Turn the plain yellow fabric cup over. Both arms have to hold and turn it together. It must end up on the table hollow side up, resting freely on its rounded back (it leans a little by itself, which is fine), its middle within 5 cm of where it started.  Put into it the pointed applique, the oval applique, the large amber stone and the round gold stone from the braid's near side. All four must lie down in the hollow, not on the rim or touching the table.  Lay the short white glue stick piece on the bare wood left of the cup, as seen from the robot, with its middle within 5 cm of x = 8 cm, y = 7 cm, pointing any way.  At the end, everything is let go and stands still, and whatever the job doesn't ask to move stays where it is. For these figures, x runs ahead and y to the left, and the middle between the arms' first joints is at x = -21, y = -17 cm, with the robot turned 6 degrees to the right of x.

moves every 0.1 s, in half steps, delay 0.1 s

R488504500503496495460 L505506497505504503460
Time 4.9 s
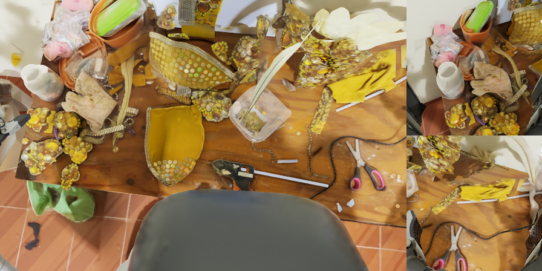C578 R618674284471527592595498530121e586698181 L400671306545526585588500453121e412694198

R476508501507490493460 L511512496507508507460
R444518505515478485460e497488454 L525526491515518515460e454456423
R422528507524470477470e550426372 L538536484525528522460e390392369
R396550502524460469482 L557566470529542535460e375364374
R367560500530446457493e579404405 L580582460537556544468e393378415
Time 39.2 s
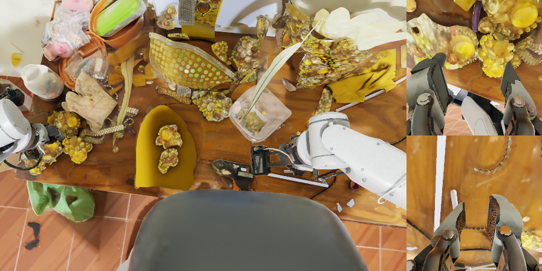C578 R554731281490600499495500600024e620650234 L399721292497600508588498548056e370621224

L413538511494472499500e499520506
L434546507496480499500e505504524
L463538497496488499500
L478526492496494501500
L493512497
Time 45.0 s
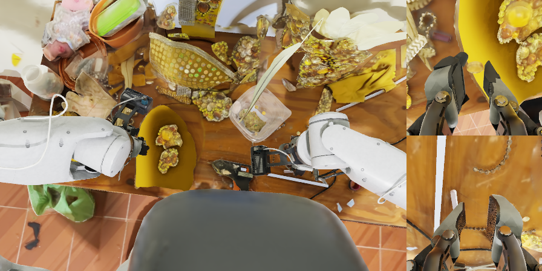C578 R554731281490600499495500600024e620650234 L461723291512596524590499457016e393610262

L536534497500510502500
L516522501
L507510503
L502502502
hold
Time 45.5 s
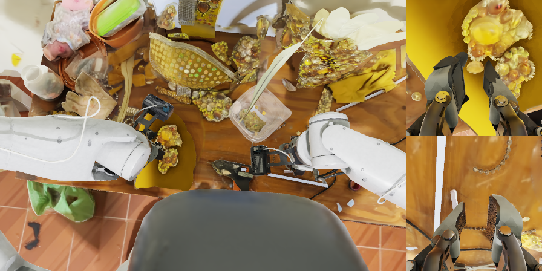C578 R554731281490600499495500600024e620650234 L468730290513596523587500451016e401615269

hold
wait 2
L500500500500500500514
L501502496500500500512
L491492496498498500508
L481484496
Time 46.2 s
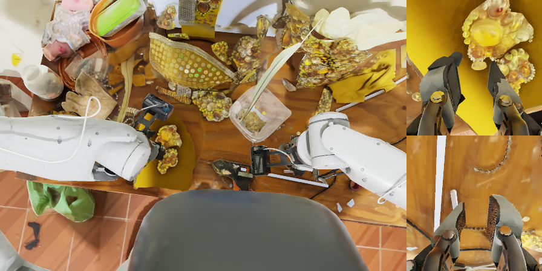C578 R554731281490600499495500600024e620650234 L468730290513596523587500451026e400614268

L459470498494492501500
L440462496493486504500
L434466499487474505500
L434474497481468506500
L439498502483468507500
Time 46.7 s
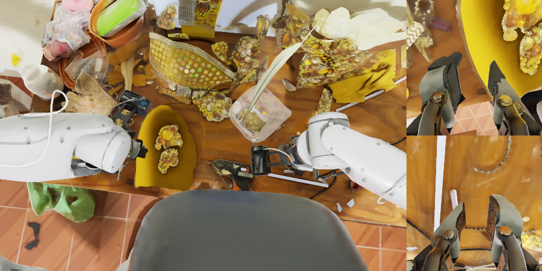C578 R554731281490600499495500600024e620650234 L455723288507599515593499463026e393609261

L444520503485468507500
L450536496487478505500
L454542495493488504500
L470532494496494501500
L483522495
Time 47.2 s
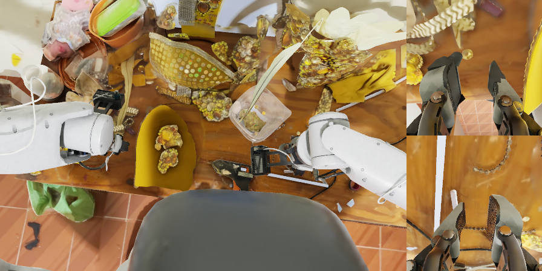C578 R554731281490600499495500600024e620650234 L443728289501600506598500482026e389611258

L494510499
L498504498
hold
hold
L499508496498494500495
L497512496500488500495
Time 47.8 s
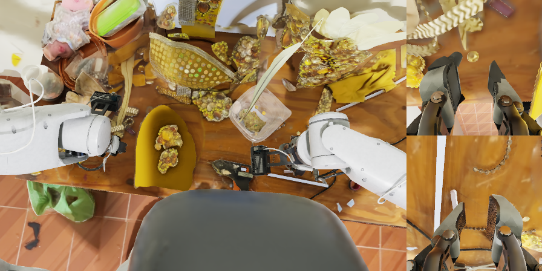C578 R554731281490600499495500600024e620650234 L441730288501600505599500484026e389613258

L497512496500484500500
L499506496500490500500
L500506498500492500500
L498510498500486500500
L497514496498484500500
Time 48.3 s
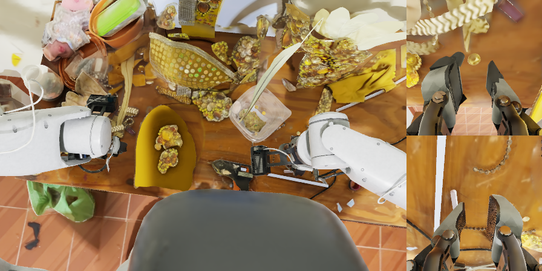C578 R554731281490600499495500600024e620650234 L441733288500600506600500495022e388615258

L499508496498490500500e507498507
L500506498e510490508
L498506502
L498506502
L500506500
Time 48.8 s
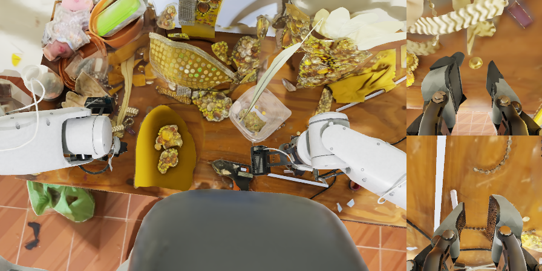C578 R554731281490600499495500600024e620650234 L440735288499600505600501501022e389616259

L502506498
L502506498
L502504500e512488508
L502502500e514486509
L498502500
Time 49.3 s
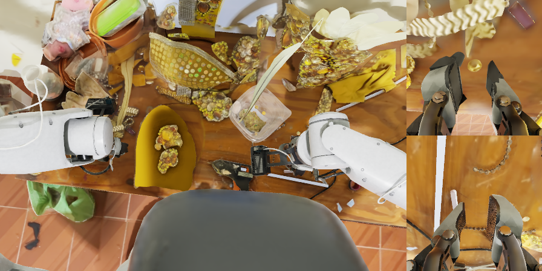C578 R554731281490600499495500600024e620650234 L441736287500600505600500501022e390616261

L498504500
L500500500
hold
L500498500
L500496500
hold
L500500498500500500494
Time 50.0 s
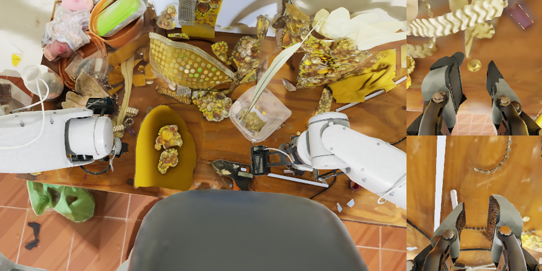C578 R554731281490600499495500600024e620650234 L441736288500600505600500501022e391615261

L498502498500500500494
L498502498500500500489
L500500500500500500490
L500500500500500500492
L500500500500500500493
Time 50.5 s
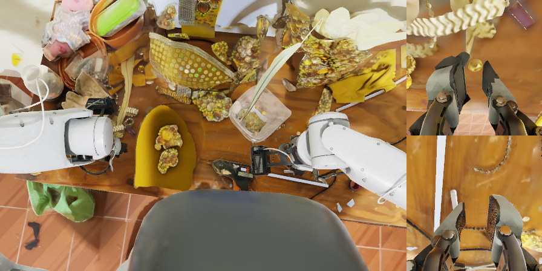C578 R554731281490600499495500600024e620650234 L441736287499600505600501501013e391615261

L500500500500500500495
L502492500500500500495
L506482499500502500504
L518460498502504500500
L530444498504506499500
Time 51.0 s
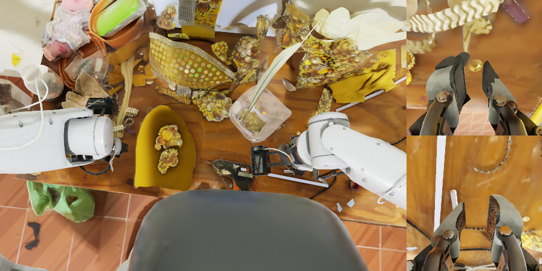C578 R554731281490600499495500600024e620650234 L442733287499600505600501500013e391613261

L552438496507518496500
L564438495511526496500e523456504
L564456493517538495500e528458509
L556474495522548496500
L549504490518546496500
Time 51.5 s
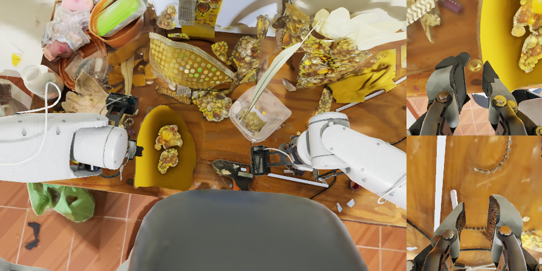C578 R554731281490600499495500600024e620650234 L455721286505599515597498476013e395605261

L549524492518542496500
L542540487510528498500
L542548484504516499500
L529536492502508500500
L515524493
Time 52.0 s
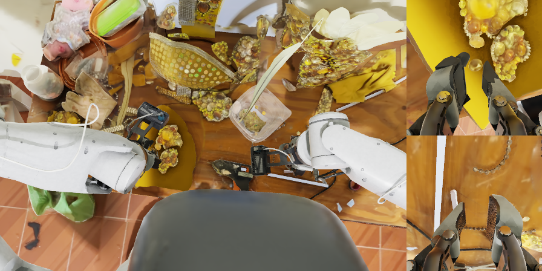C578 R554731281490600499495500600024e620650234 L467727284513596524587500451013e403608268

L506510501
hold
hold
hold
hold
L500500500500500500514
